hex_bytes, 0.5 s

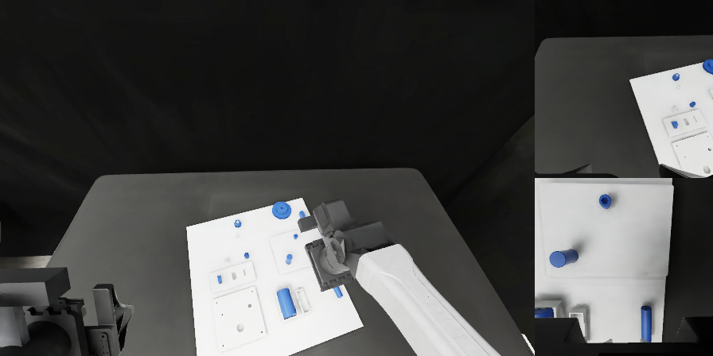R 153 578 142, -4 98 18, 95 -2 30, 30. L -254 414 56, -2 65 76, 100 0 3, 74. Camera 642, 1 77 63, 100 -1 0

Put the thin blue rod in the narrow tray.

7D48EA8DD7F47F87E49C980080080080080080000E
